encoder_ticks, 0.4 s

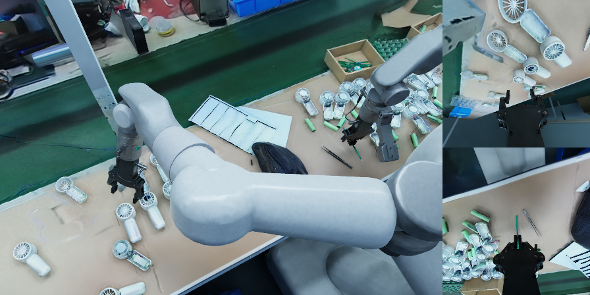R joints 94 24 -122 -115 -2 13 59, 269 -57 45, 0 -1 -100, 23 97 -1, 4. L joints -92 55 121 -52 -4 36 -75, 408 608 110, -20 39 -90, -79 -60 -8, 57. Camera -8 545 903, 45 -24 -86, -48 -88 0
3117,2323,657,743,2021,2191,2725,4,999,2675,3420,1454,2002,2461,1189,57

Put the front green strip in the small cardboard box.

3157,2427,664,786,2067,2154,2741,0,999,2675,3420,1454,2002,2461,1189,58
